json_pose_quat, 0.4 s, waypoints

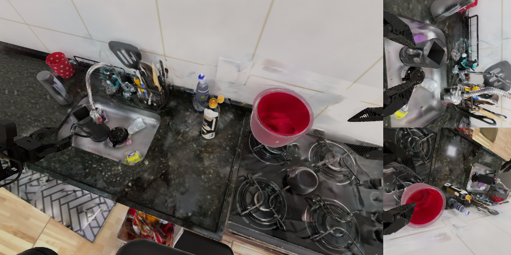R 494 -301 367, 20 65 -73, 96 3 28, 59. L 333 577 126, 81 -8 -58, -9 -100 2, 69. Camera 163 8 815, 44 14 -89, 31 -95 0
{"right": {"position": [0.494, -0.301, 0.367], "rotation": [0.151, -0.611, -0.701, -0.335], "gripper": 0.059}, "left": {"position": [0.333, 0.577, 0.126], "rotation": [0.029, 0.888, -0.036, 0.457], "gripper": 0.069}}

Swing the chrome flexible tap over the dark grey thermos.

{"right": {"rotation": [0.151, -0.612, -0.701, -0.334], "gripper": 0.060}, "left": {"position": [0.352, 0.525, 0.169], "rotation": [0.009, 0.850, -0.010, 0.526], "gripper": 0.070}}
